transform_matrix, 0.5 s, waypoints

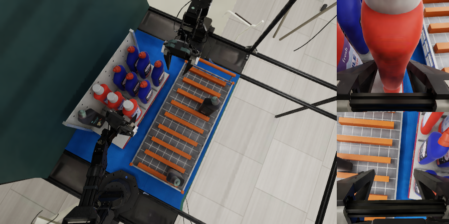R -23 -153 314, -4 61 -79, 100 8 1, 62. L 98 85 171, -7 -86 -50, -100 9 -1, 41. Camera -139 164 1029, 9 -19 -98, -90 -44 0
right matrix: -0.068 0.997 -0.043 -0.023 0.790 0.080 0.608 -0.153 0.610 0.007 -0.793 0.314; gripper: 0.062
left matrix: -0.053 -0.996 -0.072 0.098 -0.501 0.089 -0.861 0.085 0.864 -0.009 -0.504 0.171; gripper: 0.041

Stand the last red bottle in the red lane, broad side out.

right matrix: -0.066 0.997 -0.035 -0.023 0.794 0.073 0.603 -0.153 0.604 0.012 -0.797 0.315
left matrix: -0.027 -0.998 -0.059 0.110 -0.493 0.064 -0.868 0.084 0.870 0.005 -0.494 0.157; gripper: 0.000
